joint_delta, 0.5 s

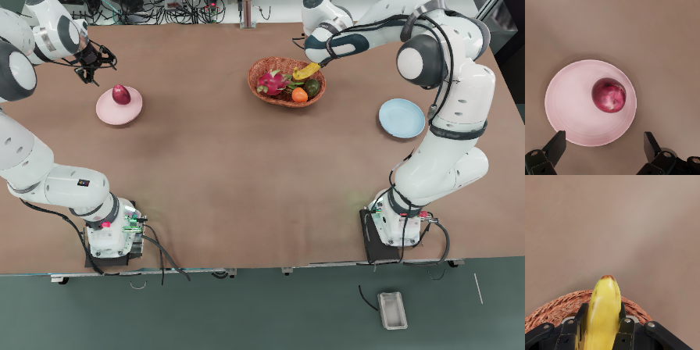R joints 15 27 12 -105 -30 130 94, 607 -292 134, 14 -24 -96, -76 -65 6, 34. L joints -10 4 15 -131 -10 138 -36, 523 568 175, 3 -10 -100, 77 -63 8, 85. Camera -301 -8 1137, 37 -2 -93, -4 -100 1

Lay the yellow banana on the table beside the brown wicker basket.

R436452502470503448285466 L439473448443531579440500
